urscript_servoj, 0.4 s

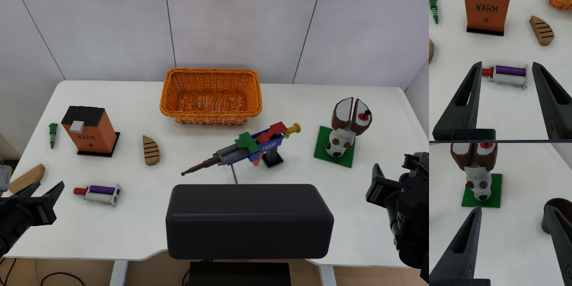R joints 25 73 -7 -38 -38 17, 259 -330 199, 89 -29 -34, -30 -95 1, 62. L joints 24 63 -4 -29 -27 5, 228 354 180, 90 -9 -44, -3 -99 12, 51. Camera -39 20 694, 59 1 -80, 1 -100 0
servoj([0.4328, 1.2712, -0.1280, -0.6576, -0.6702, 0.3014]) # right
rq_move(92) # right
servoj([0.4199, 1.0919, -0.0776, -0.5039, -0.4652, 0.0954]) # left
rq_move(122) # left

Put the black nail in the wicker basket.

servoj([0.3565, 1.8596, -0.3416, -1.1127, -0.7934, 0.3416]) # right
rq_move(175) # right
servoj([0.2828, 1.7416, -0.1382, -1.0915, -0.3507, 0.1205]) # left
rq_move(246) # left
